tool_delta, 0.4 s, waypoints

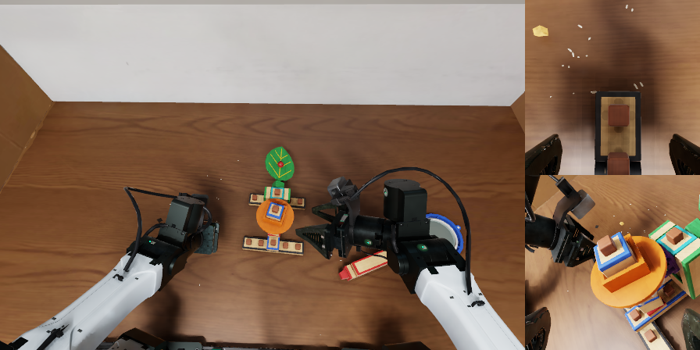R 87 564 205, -85 42 32, 50 47 72, 79. L -170 699 235, 5 86 50, 99 0 -10, 64. Camera 754, -2 87 49, 100 2 0

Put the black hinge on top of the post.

R496499500501500500501 L499500506500499500495
